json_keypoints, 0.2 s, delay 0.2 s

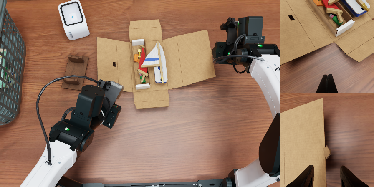R 436 -240 121, 49 14 -86, 0 -99 -16, 30. L 273 113 121, 58 -33 -74, -50 -87 0, 0. Camera 31 32 901, 32 -1 -95, -3 -100 0
{"right": {"points": [376.7, -257.2, 224.0, 436.1, -215.6, 125.2, 436.0, -265.3, 117.0]}, "left": {"points": [203.2, 153.3, 210.5, 268.0, 104.6, 121.5, 278.1, 121.9, 121.5]}}

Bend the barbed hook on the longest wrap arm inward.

{"right": {"points": [372.7, -267.4, 222.2, 433.7, -219.2, 127.3, 436.0, -269.4, 117.1]}, "left": {"points": [203.2, 153.3, 210.4, 267.9, 104.6, 121.4, 277.9, 121.9, 121.4]}}
